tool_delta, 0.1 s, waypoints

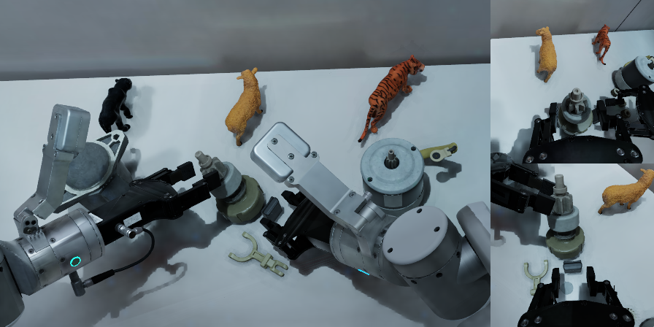R -112 692 298, -61 62 50, 64 1 77, 34. L -209 650 334, 68 43 59, 73 -45 -51, 49. Camera 735, -20 87 46, 98 22 0

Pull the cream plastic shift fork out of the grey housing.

R501501516500500500501 L501499520500500500501
